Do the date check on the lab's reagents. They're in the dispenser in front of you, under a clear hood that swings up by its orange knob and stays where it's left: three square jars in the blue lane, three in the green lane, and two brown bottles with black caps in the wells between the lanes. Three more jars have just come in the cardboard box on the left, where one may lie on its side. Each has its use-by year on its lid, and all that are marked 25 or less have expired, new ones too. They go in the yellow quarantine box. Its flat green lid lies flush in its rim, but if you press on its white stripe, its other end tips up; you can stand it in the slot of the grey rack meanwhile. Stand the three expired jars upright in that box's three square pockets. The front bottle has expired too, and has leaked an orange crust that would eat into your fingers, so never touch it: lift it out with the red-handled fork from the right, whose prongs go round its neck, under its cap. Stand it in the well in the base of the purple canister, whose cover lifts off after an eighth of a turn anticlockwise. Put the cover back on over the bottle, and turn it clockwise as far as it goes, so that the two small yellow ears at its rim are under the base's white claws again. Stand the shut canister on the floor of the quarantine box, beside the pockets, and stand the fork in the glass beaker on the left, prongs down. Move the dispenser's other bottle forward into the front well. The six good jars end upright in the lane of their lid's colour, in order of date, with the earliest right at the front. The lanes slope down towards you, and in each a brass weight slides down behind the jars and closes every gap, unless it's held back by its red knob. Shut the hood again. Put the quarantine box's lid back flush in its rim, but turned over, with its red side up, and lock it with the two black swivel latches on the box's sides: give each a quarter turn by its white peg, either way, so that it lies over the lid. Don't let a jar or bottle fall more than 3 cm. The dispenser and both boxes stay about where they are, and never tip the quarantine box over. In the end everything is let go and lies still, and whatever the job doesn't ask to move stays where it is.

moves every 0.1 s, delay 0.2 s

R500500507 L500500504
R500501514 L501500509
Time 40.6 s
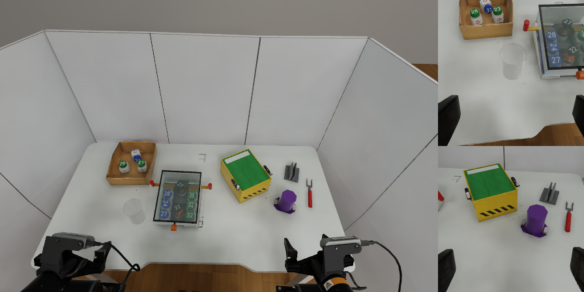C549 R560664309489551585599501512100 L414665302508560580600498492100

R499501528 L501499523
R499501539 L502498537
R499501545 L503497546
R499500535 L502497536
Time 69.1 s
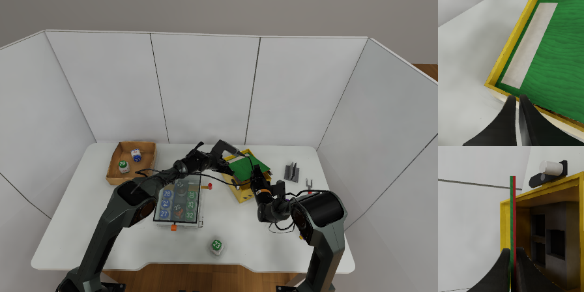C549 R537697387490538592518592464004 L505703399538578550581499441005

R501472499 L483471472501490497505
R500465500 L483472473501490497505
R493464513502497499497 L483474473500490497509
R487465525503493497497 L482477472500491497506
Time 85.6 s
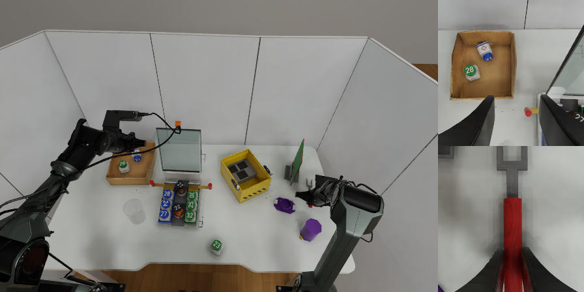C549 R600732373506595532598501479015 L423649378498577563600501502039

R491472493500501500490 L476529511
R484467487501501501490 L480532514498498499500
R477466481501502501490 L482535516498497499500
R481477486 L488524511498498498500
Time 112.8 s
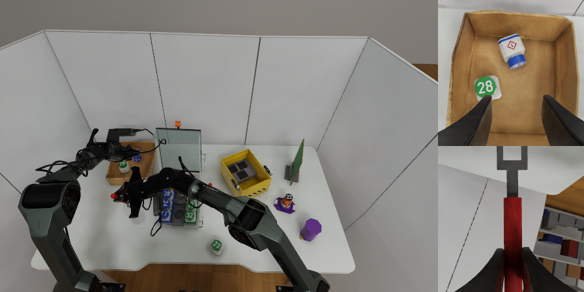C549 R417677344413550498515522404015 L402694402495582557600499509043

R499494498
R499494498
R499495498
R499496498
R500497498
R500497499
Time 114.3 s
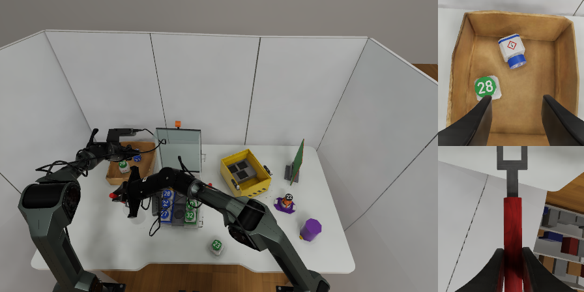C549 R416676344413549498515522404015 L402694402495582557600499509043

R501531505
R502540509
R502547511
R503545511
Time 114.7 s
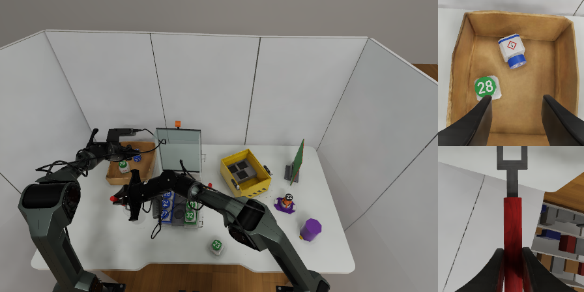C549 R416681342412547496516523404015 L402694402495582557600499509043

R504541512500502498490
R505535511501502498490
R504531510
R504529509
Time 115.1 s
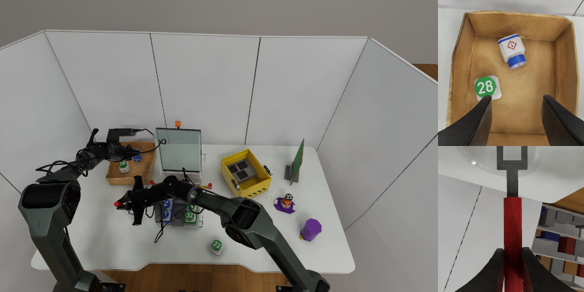C549 R416690343412547496516522404015 L402694402495582557600499509043

R505527508500502498490
R505525508499502497490
R505522507499502497490
R505521507499501497490
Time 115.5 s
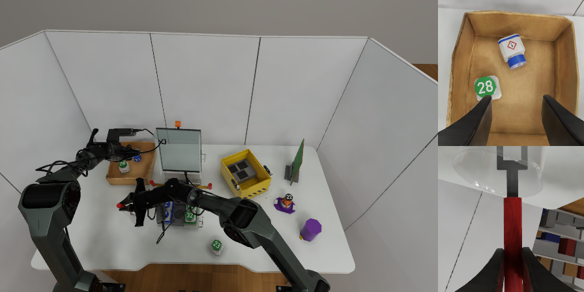C549 R416695344412547497516523404015 L402694402495582557600500509043

R504520506
R504521506
R503519506
R503515506
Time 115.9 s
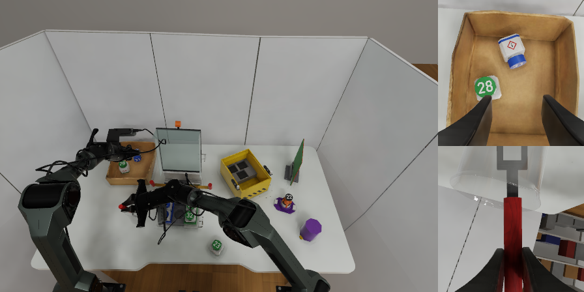C549 R416698345412548497516523404015 L402694402495582557600500509043

R504513506
R504512506
R504512506
R504512505
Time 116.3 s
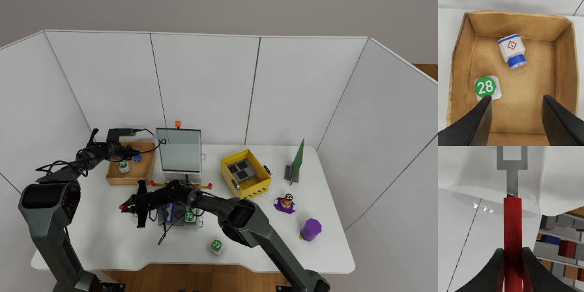C549 R416699345412548497516523404015 L402694402495582557600500509043

R503511505
R502508503
R502505501
hold
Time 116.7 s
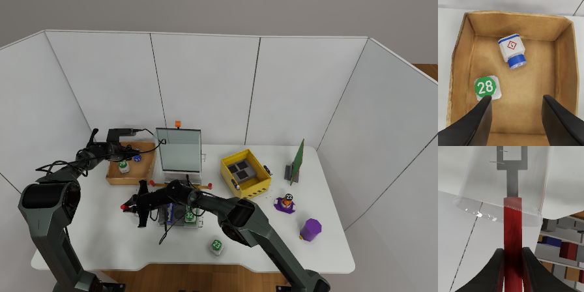C549 R417701346413549498515523404015 L402694402495582557600500509043

hold
hold
hold
R500500499500500500528
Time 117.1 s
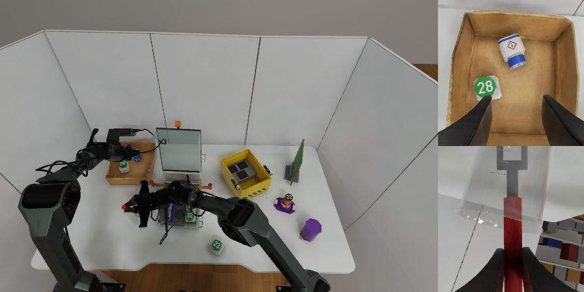C549 R417702347413549498515523404015 L402694402495582557600500509043

R500499499500500500528
R500499500500500500522
hold
R500498500
hold
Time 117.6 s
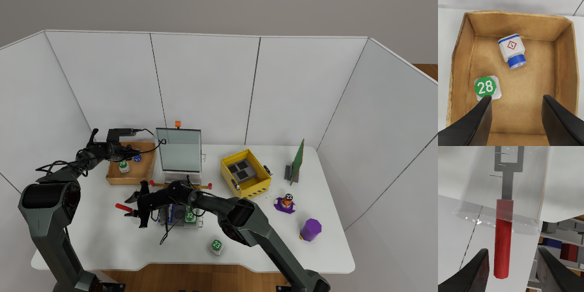C549 R417703347413550498515522404041 L402694402495582557600500509043

hold
R510489500
R519481500
R526472500
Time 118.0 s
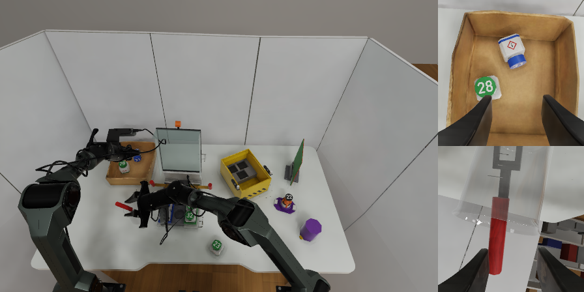C549 R418703346413550498515522404041 L402694402495582557600500509043

R528468501
R523476496505495497500
R516486492510492492500
R513495491514489488500
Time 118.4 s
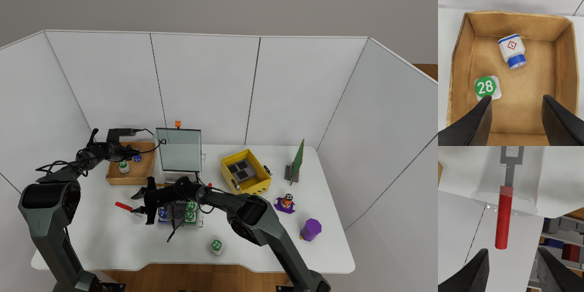C549 R427694348413550500514523404041 L402694402495582557600500509043

R512500489516488485500
R510498489517487485500
R509495490517488486500
R510494492517488486500
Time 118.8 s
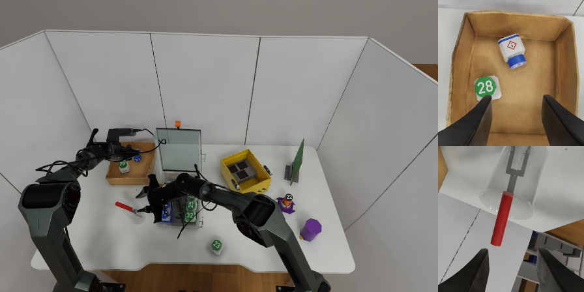C549 R431694346422562499529535411041 L402694402495582557600500509043

R510495494517488486500
R510497495517488486500
R510498496517488486500
R510499497518488486500
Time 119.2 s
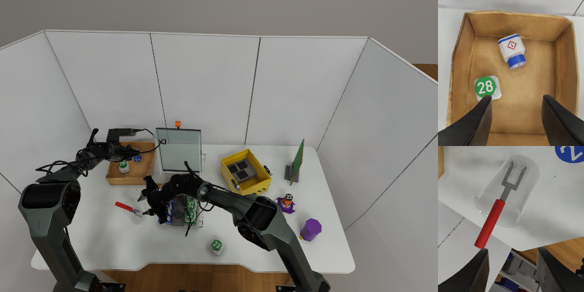C549 R435694345433574501547544423041 L402694402495582557600500509043

R511499498518488486500
R511500499518488486500
R511500500518489486500
R510501501518489486500
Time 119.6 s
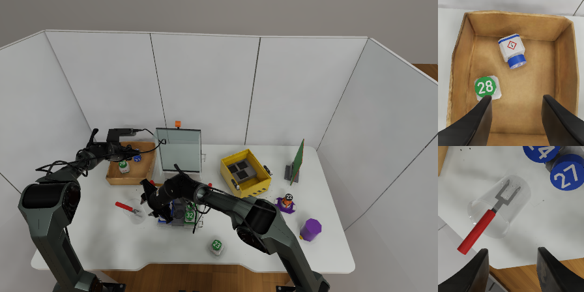C549 R438695344442581507561548437041 L402694402495582557600500509043

R510500502518489486500
R509500503518488486500
R509500504518488486500
R508501505518488486500
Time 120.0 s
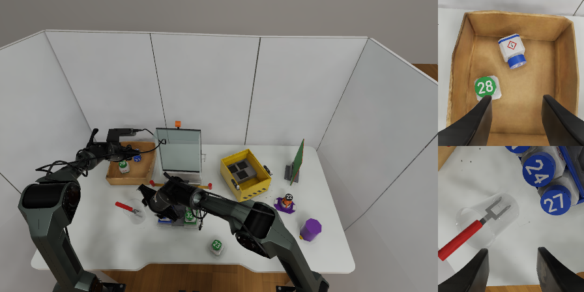C549 R442697344454587516575548454041 L402694402495582557600500509043

R508502506519488486500
R507503507519488485500
R507505508518488484500
R507508508518489484500
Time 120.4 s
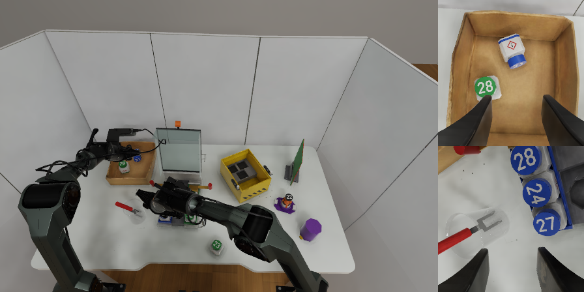C549 R445697346464589529587543476041 L402694402495582557600500509043

R506510509518488483500
R504510510518488483500
R505511510518488483500
R504510511518489483500
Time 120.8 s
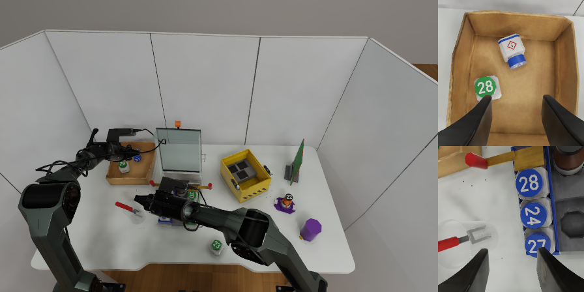C549 R446698348472587540594533492041 L402694402495582557600500509043

R504508511519488483500
R503508507513492487500
R503508507512492488500
R504508507511493488500
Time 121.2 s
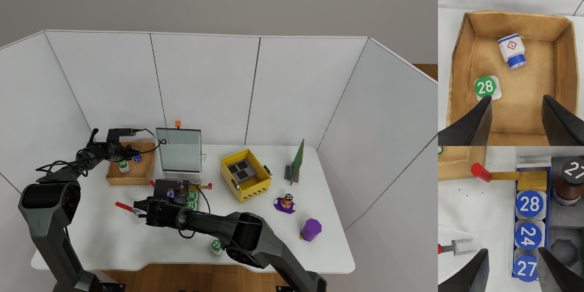C549 R447700352479582553598520508041 L402694402495582557600500509043

R504508506512493488500
R504509506512492488500
R503509506512492488500
R503508507512493488500
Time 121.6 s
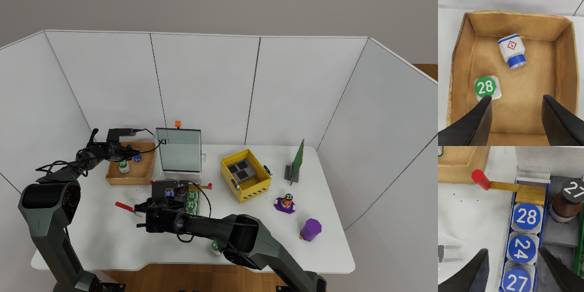C549 R448702354483577562598507518041 L402694402495582557600500509043

R501506504509495492500
R501505501505497495500
R501504500503499497500
R500504499502500497500
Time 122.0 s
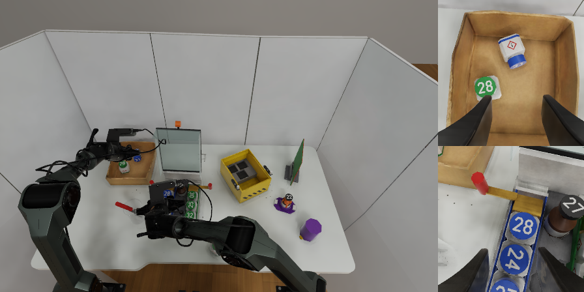C549 R448703356484572567597498525041 L402694402495582557600500509043

R500504499
R500503499
hold
hold
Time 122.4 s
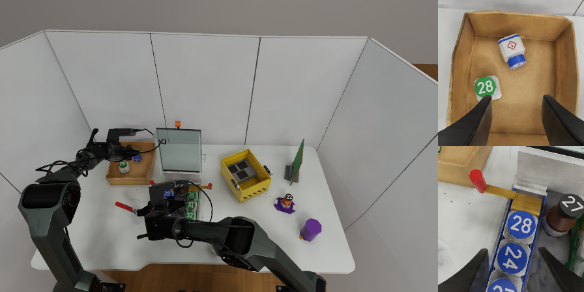C549 R449704356486572568597496525041 L402694402495582557600500509043

R499498501
hold
hold
hold
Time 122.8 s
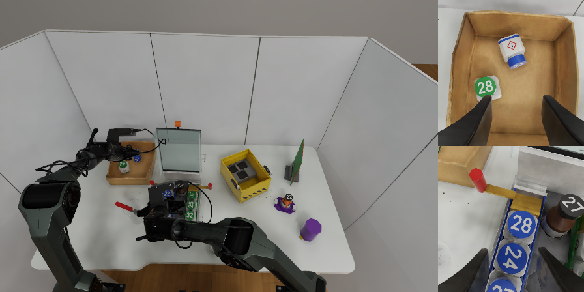C549 R448704356486571569597495525041 L402694402495582557600500509043

hold
R500507502 L499509512499495499506
R501515504499500501500 L499519524498490499506
R501520506 L499526532497486498500
R501521507 L498533532495485498500
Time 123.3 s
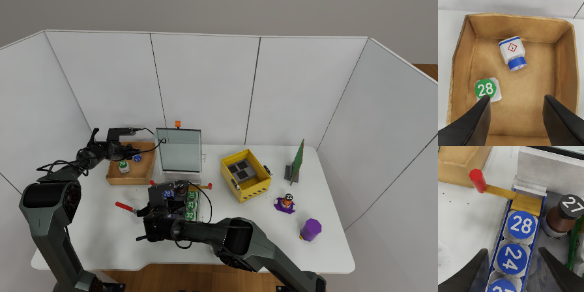C549 R448705356487571569597494525041 L402694404494581558599499511047

R501522506 L498534531495484498500
R501520506 L497532529495485498500
R502515505 L498524519496489499500
R502511504 L498521515496490499507
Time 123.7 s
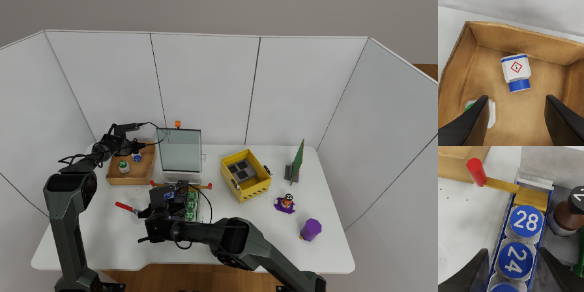C549 R448711357486571569597495525041 L402704417486583553596498528048

R501507503 L498518514497491499507
R501506502 L498517514497492499500
R501505502 L498517511497493500500
R501504503 L498515508497494500500
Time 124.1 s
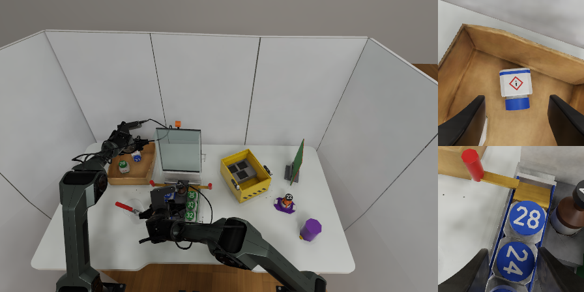C549 R448713357486572568597495525041 L401709422482585550593498537055

R501504503 L498513506497495500500
R501504503 L498512505497496500500
R500503503 L498512505498496500500
R500503502 L499512505498496500500
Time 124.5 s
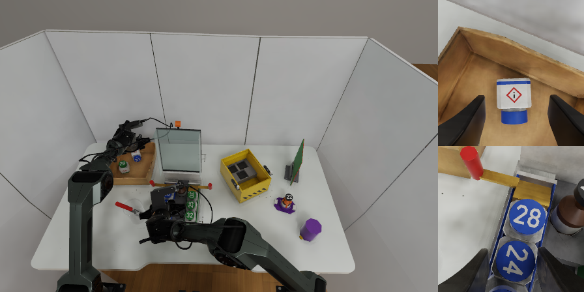C549 R448714358486572568597495525041 L401712425479585548591499542055

R500503502 L499512504498496499500
R500502502 L499510501498497500500
L499508499498498500500
L500506498
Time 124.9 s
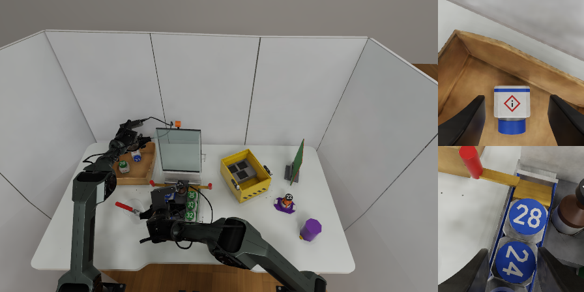C549 R448715358486572568597495525041 L401713427478586547590499544055

L500506499
L500506498
L500506498
L500505498
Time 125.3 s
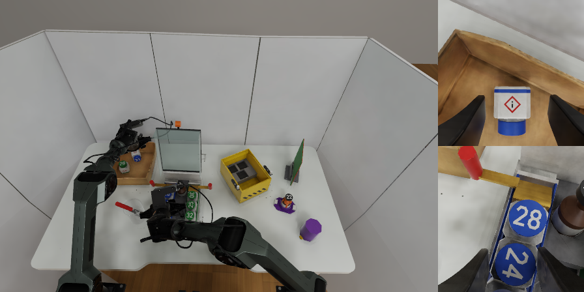C549 R448715358485572568597496525041 L400714427478586546589499545055

L499504499
hold
hold
hold
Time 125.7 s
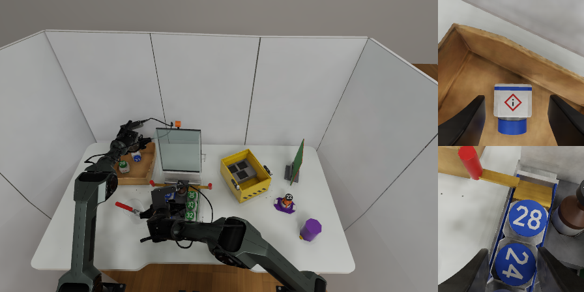C549 R448715358485572568597496525041 L401715427478587545589499546055

hold
L497511499
L494523498500501500500
L495530499
L495533500
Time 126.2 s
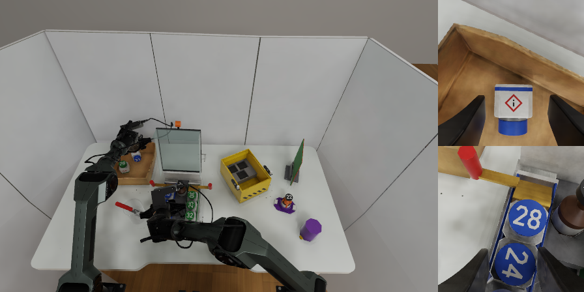C549 R448715358485572568597496525041 L400717427477586545589500545055

R500500500500500500460 L496525502
R500500500500500500460 L496516503
R500493498500499500468 L496508502
R500486496500499500468 L497502503
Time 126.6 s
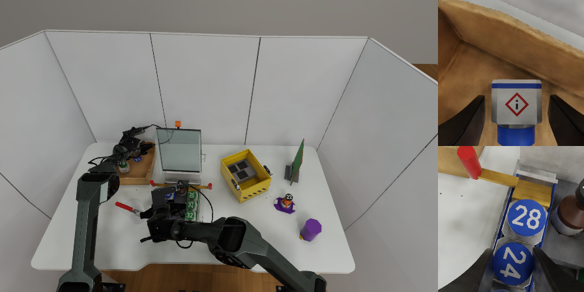C549 R448715358486572568597496525033 L400726426478587544590500545055

R500474494500499500468 L497499504
R501462492 L497499503
R500453490 L497499503
R500449489 L497499503
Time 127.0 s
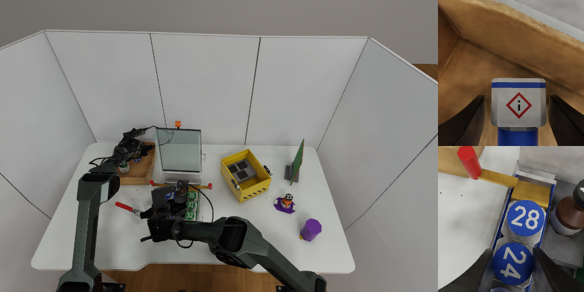C549 R448713358485572568596495526033 L400727426478587544590500545055

R499461492 L498499502
R498472495 L498500501
R512475498500498502490 L499501500500500500460
R526472499499496501490 L500501499500500500460
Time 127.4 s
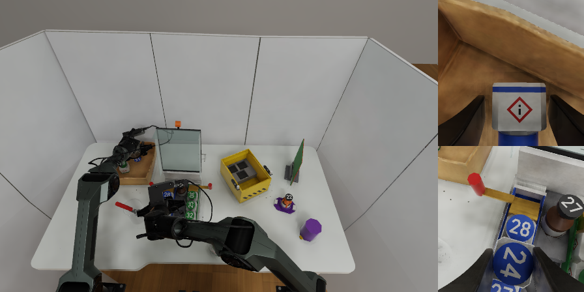C549 R449703355486573567596494526033 L399726427478586545590499545055

R535468499498495501490 L500501499500500500460
R525474502499496502490 L500501499500500500461
R525476502498495502490 L500496499500501500461
R529476502498494502490 L501492499499501500461
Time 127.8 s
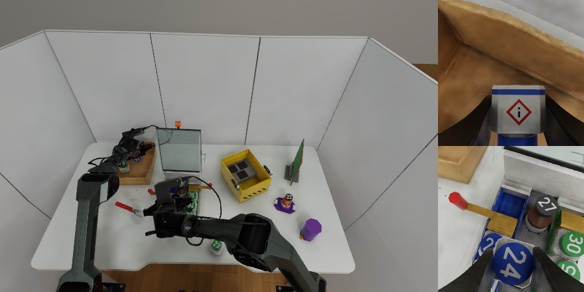C549 R457698354485574565595493530033 L399726427478586546589499545040

R534473502497493501490 L501488499
R523477503498495502490 L501488498
R523478507498495502490 L500483498
R527479511498494502490 L500477500
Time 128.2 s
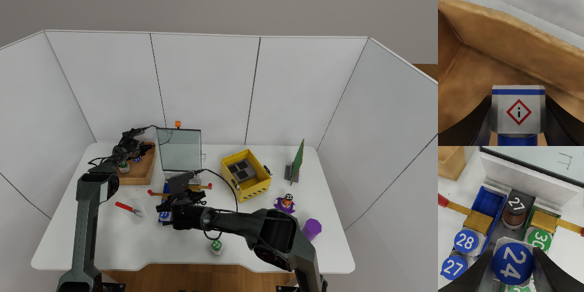C549 R467692355482576562594494535033 L399726427478586545590500544040

R532477513498493501490 L501473500
R523480510499495502490 L501476501
R522480512499495502490 L501475502
R523480515498494502490 L501474502
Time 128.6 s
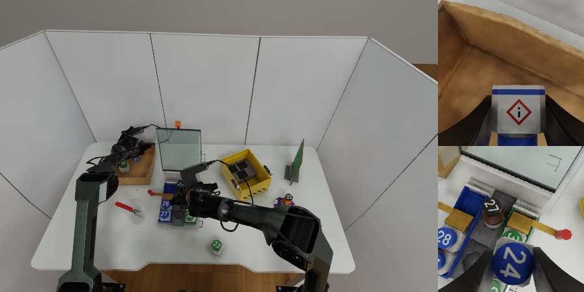C549 R477688359480578559592494540033 L399723426478587544590501544040

R528477519498492502490 L501472501
R522480515499494502490 L501475501
R521481516499494502490 L500476497501496495490
R523481518499493502490 L498476493500492491490
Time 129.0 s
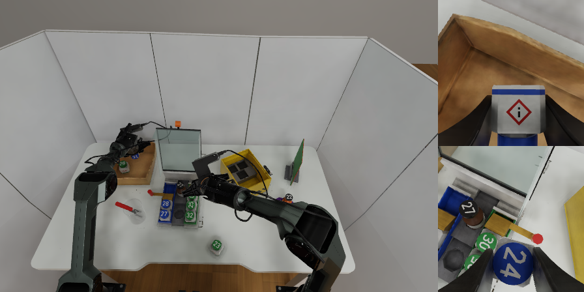C549 R486685365477581555590495544033 L399719426478587544590501544040

R527478522499492502490 L497476489500489488490
R518478517501494503490 L497481490499491491490
R516479520501494504490 L498482488499491490490
R518483525500493503490 L499482486498490489490
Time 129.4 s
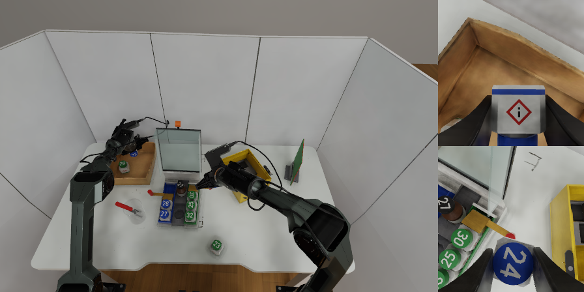C549 R497683371475584549586496550033 L398713424481588543585493552040

R521484529500493502490 L501481485498489487490
R520492532499493502490 L500480484498489487490
R518501533499492501490 L500480483498488486490
R516505534498492501490 L499482483498488487490
